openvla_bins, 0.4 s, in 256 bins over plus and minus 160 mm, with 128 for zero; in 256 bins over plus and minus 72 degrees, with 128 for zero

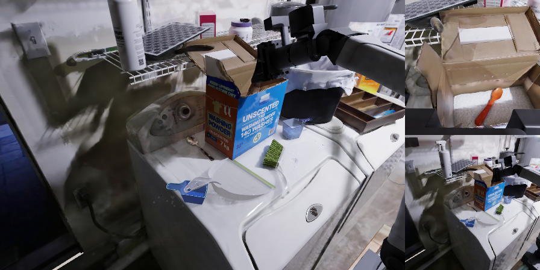R 170 -168 698, -50 -6 86, 84 -28 47, 30. Camera 564, 1 -82 -57

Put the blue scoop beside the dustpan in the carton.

75 191 118 114 112 113 141
